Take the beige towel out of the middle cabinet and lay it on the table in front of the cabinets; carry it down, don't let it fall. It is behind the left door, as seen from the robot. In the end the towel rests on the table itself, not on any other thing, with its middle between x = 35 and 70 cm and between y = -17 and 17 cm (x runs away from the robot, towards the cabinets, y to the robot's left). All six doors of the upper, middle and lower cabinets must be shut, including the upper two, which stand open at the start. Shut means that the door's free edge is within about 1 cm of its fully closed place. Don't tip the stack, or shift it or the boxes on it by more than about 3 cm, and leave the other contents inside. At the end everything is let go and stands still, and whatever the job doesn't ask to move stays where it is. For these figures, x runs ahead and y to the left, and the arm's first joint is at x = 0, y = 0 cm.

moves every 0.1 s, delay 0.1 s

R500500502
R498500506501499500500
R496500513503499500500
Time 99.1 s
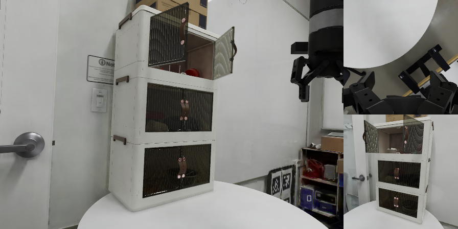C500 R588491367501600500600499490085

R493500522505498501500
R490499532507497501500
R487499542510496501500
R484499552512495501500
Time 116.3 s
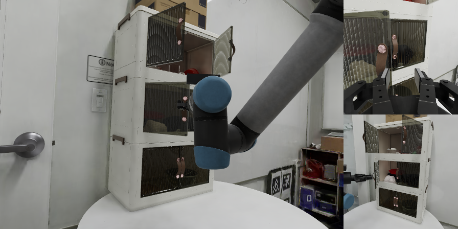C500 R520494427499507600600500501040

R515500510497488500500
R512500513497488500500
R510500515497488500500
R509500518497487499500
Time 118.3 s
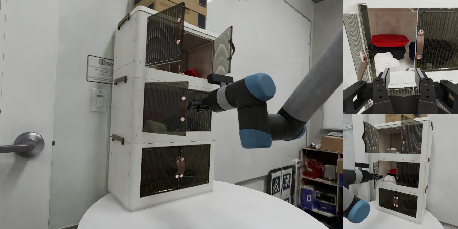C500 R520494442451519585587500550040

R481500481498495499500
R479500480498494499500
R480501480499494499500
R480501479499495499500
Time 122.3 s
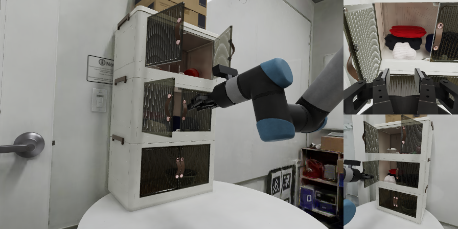C500 R518494426441528576579500561040

R503501501
R502502500
R501502500
hold
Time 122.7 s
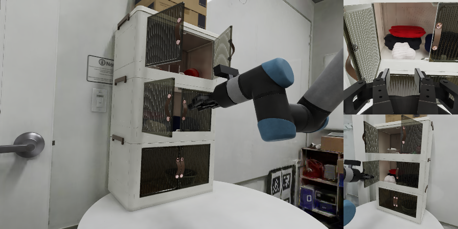C500 R519494426441528576579500561040

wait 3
R497501505499500499500
R488503519498500499500
R475506538497500498500
R460510559495500496500
R447514576494500495500
R438518585493499494500
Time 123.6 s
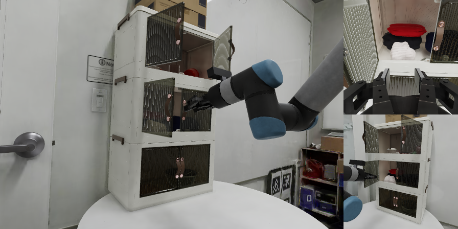C500 R514495434442531575579500561040

R435520587493499494500
R437521582493499494500
R444520570494499495500
R456517553495500496500
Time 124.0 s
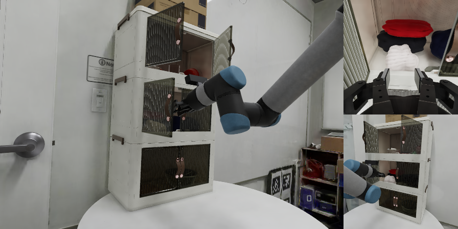C500 R500500454443538573579500562040

R470512534497500498500
R481508520
R489504510
R494503505
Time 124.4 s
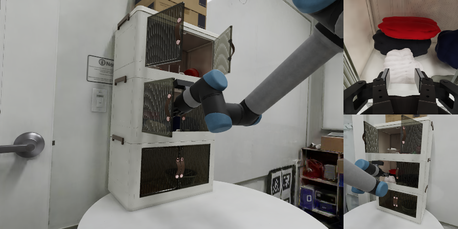C500 R492503464444542571579500562040

R496502502
R497501501
R497501500
hold
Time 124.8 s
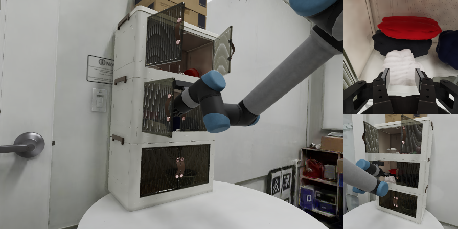C500 R491503465444542571579500562040

hold
hold
hold
hold
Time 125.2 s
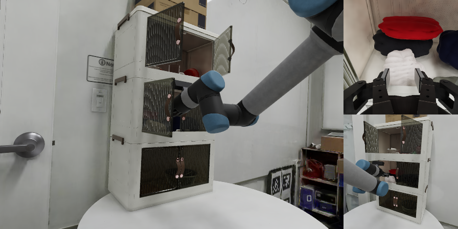C500 R491503465444542571579500562040

hold
R497501505500500499540
R494502509499500499540
R490504514499500499540
R488505516498500498540
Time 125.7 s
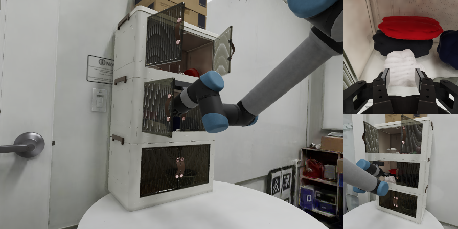C500 R490504466444543571579500562046

R486505518498500498532
R488505515498500499518
R488505516499500499506
R487505516499500499505
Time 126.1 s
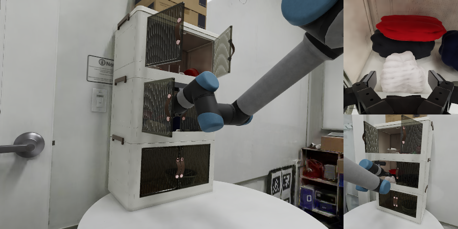C500 R487505470445544571579500562082

R486505517
R486505518498500498500
R486505518
R488505516
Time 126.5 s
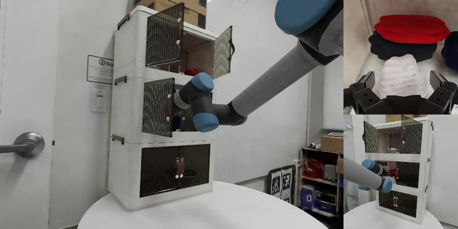C500 R484506474445546570579500561085

R489507514
R491509512
R492510510
R493510509
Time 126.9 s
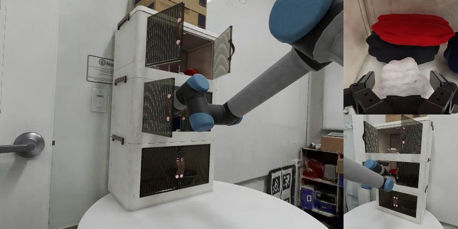C500 R481507478446547570579500561085

R493510508
R494509507
R494509507
R495508506
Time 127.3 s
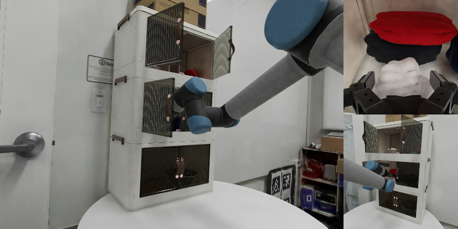C500 R480510480446547570579500561085

R496507505
R496506505
R497506504
R497505504
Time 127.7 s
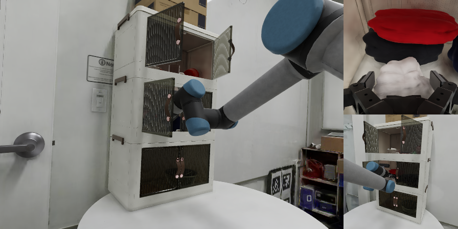C500 R479511481446547570579500561085

R497505504
R497505503
R497504503
R498504503
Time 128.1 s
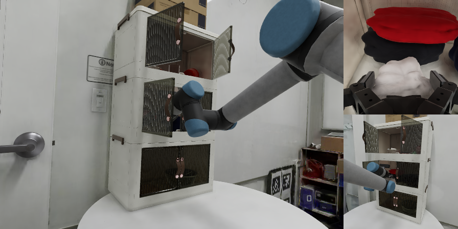C500 R478512482446547570579500561085

R498504502
R498504502
R498504502
R498504502
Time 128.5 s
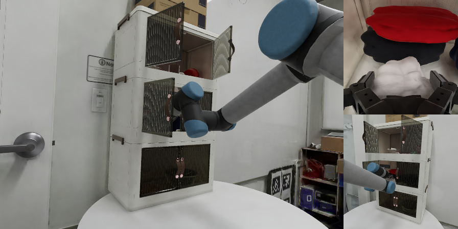C500 R478513482446547570579500561085

R498504502
R498504502
R498503503
R498503503
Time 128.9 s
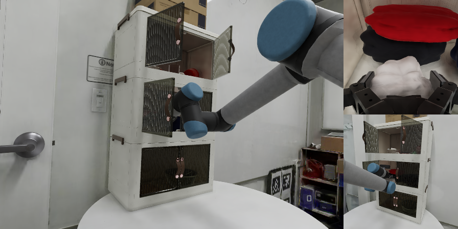C500 R477514483446547570579500561085

R498503502
R498502501
R499502501
hold
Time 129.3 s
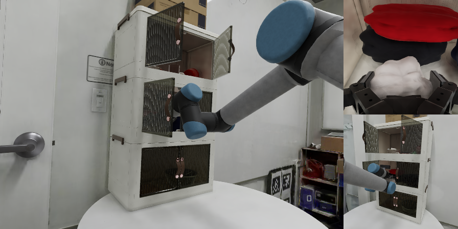C500 R477514483446547570579500561085

hold
R500501500500500500460
R500500500500500500460
R500500499500500500460
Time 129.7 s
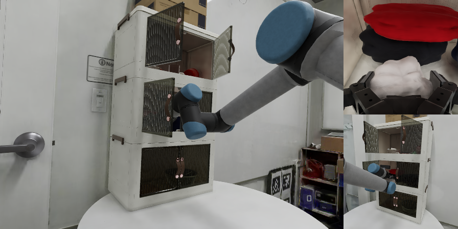C500 R477515484446547570579500561085

hold
R500500499500500500460
R501500499500500500460
R501494499501500501460
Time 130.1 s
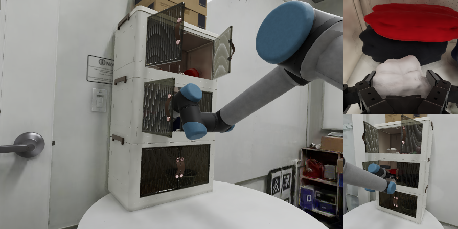C500 R477515484446547570579500561074

R501488498502500502490
R501482498503500502490
R502476498504500503490
R502473498504500503460
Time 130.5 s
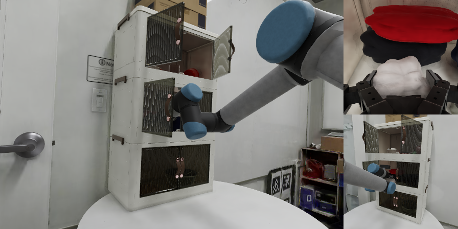C500 R477513483445546570579500561072

R502471497505500504460
R503470497505500504460
R504469496506500505490
R505469496506500505490
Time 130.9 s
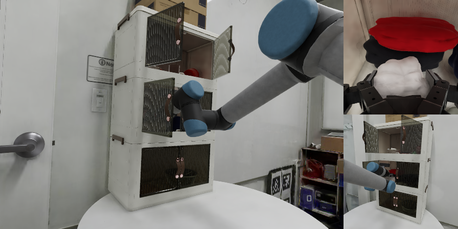C500 R477508483444542572579500561071

R505469496506500505490
R505473497505500504490
R504479498504500503490
R504484499503500502490
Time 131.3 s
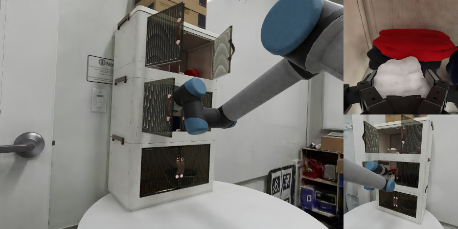C500 R477503481443537573579500562071

R503488500
R503491500
R503492501
R503493501
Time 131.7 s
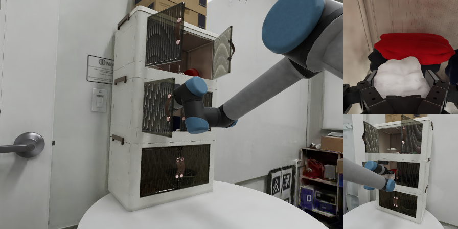C500 R478501481442535574579500562071

R502494501
R502495501
R501497500
hold
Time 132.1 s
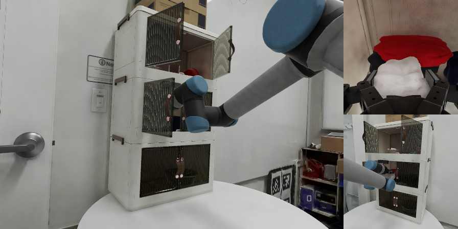C500 R478499481442534574579500562071

hold
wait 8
R503501497
R511500490
R524498478
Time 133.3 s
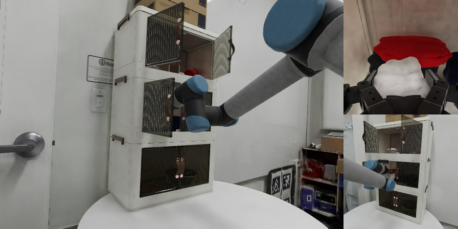C500 R479499481442534574579500562071

R539495464499500499490
R553493449
R563493437498500499490
R567494428
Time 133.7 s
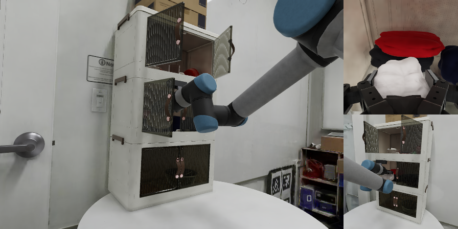C500 R486499473442536574579500562070

R567496426
R560498431499500499490
R547498444
R531499462
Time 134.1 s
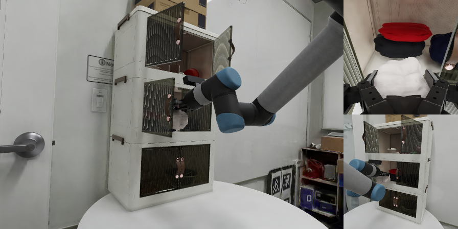C500 R502498456443537573579500562070

R519498477
R510498489
R505498495
R503498498
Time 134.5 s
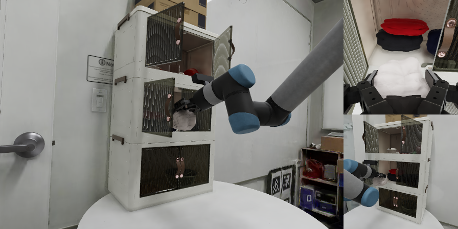C500 R507498449443538573579500562070

R502498500
R501498500
hold
hold
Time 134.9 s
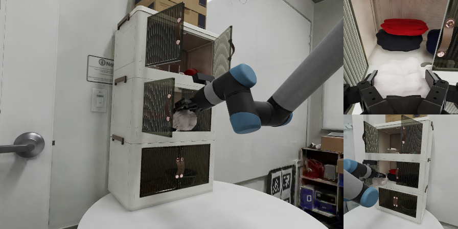C500 R508498449443538573579500562070

hold
R500508499
R502531496498501499490
R506564489497503498490
R511602479495505497490
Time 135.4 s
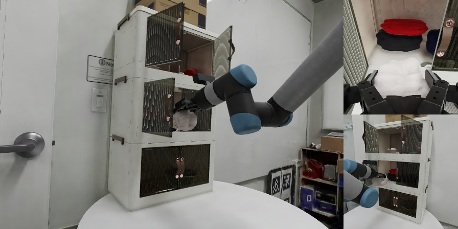C500 R508500448443537573579500561070

R519634466493506496490
R516613469494505497490
R524625456493506497490
R532631443493507496490
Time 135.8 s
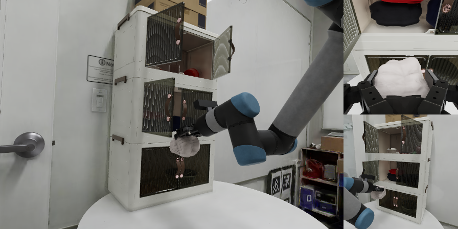C500 R512525443447542574581500558070

R527605451494506497490
R535609440494507496490
R540605433494507495490
R533581445495505496490
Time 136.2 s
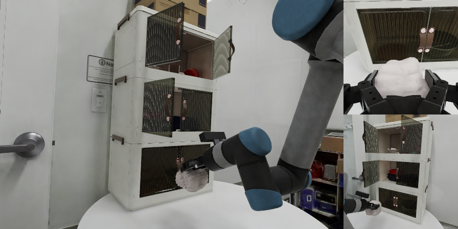C500 R519552431452547575585501553070

R536576442495505496490
R534564446495504497490
R529552454496504497490
R520537467497503498490
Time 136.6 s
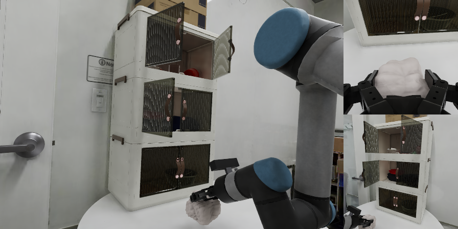C500 R527571417457551575587500550069

R512524479498502498490
R506514488
R503509493
R501506495
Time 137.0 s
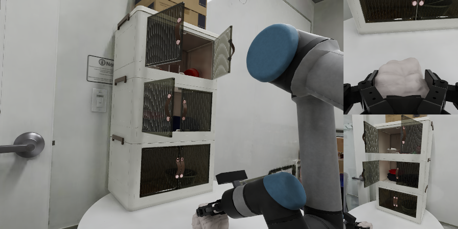C500 R531577411459552575588500548069

R501505496
R500504497499500500460
R500503498499500500460
R500502499499500500460
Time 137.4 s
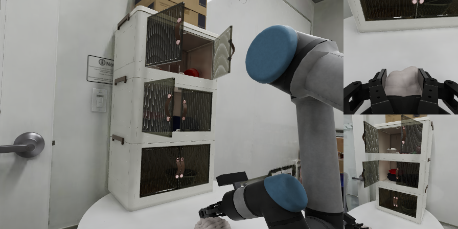C500 R531578411460553575588500548046

R500502500500500500460
R500501500500500500469
R500501500500500500484
R500500500500500500490
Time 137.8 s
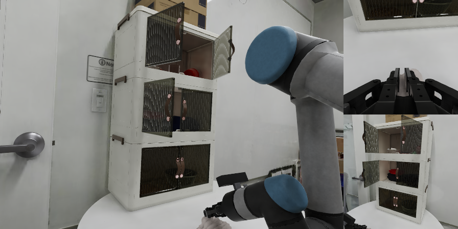C500 R531578410460553575588500548007

hold
hold
hold
R502495498500500500540
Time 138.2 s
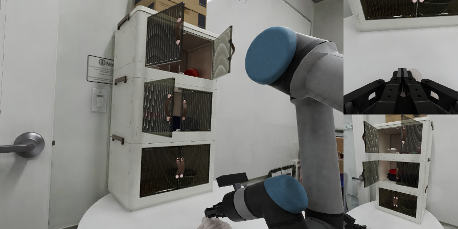C500 R531578410460553575588500548001

R504490495500500500540
R506486491500500500540
R508482490500500500540
R509480489500500500540
